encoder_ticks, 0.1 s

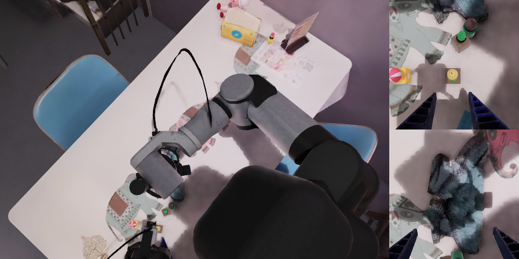R joints -68 -29 69 -101 -55 94 36, 324 -46 90, 16 -13 -98, -67 -75 -1, 92. L joints 16 32 -16 -134 38 72 123, 221 124 55, 28 -48 -83, -86 -51 0, 42. Camera 148 23 1115, 18 -22 -96, -78 -63 0
1277,1717,2830,899,1425,3117,2453,92,2229,2407,1871,521,2480,2862,3449,42

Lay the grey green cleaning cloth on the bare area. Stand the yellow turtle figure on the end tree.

1279,1716,2878,942,1433,3055,2445,91,2208,2383,1844,570,2456,2841,3458,41
